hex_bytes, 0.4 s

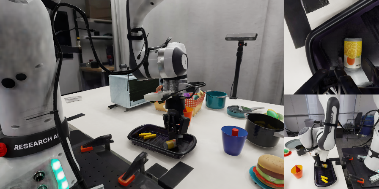R 106 333 558, -4 96 -27, -40 23 89, 39. Camera 360, -1 27 96, 100 4 0

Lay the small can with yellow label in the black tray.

8B275358A7FD8077FF75B
